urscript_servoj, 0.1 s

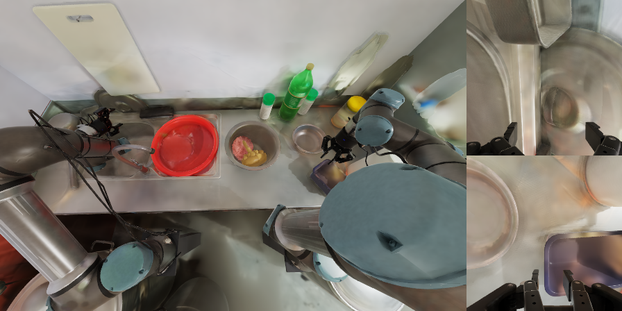R joints 51 -91 120 -105 -93 201, 363 -445 132, -23 10 -97, -84 -52 14, 36. L joints 118 -36 98 -210 -127 105, 685 639 53, 88 -21 -43, 44 0 90, 87. Camera 102 -9 776, 41 -1 -91, -2 -100 0
servoj([0.8937, -1.5818, 2.0902, -1.8360, -1.6289, 3.5061]) # right
rq_move(151) # right
servoj([2.0583, -0.6284, 1.7137, -3.6608, -2.2123, 1.8339]) # left
rq_move(2) # left

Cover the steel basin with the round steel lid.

servoj([2.0524, -0.6181, 1.6997, -3.6596, -2.2073, 1.8299]) # left
rq_move(116) # left
